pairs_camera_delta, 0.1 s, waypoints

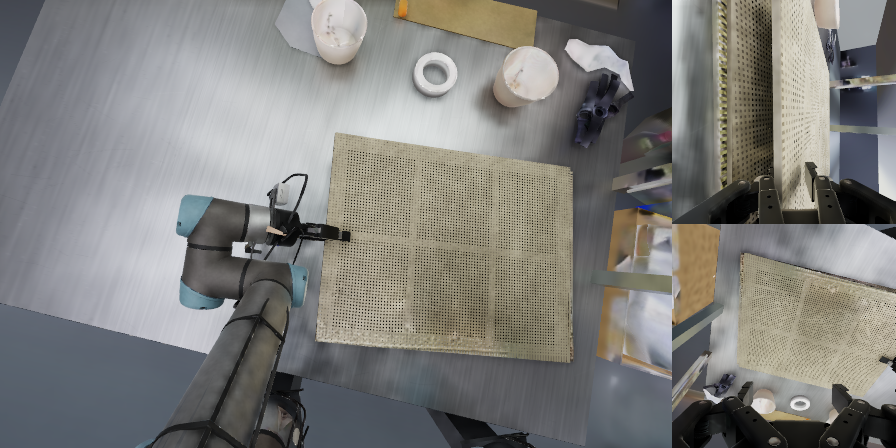R 427 182 261, -6 -39 92, -100 9 -3, 88. L 12 28 612, 87 14 48, 49 -5 -87, 33. Camera 686, 4 -11 -99

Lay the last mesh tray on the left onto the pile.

R: grip=+1 | L: position x=-16 y=+2 z=+14 rotation rx=+0.6 ry=-6.2 rz=+0.7 grip=+5
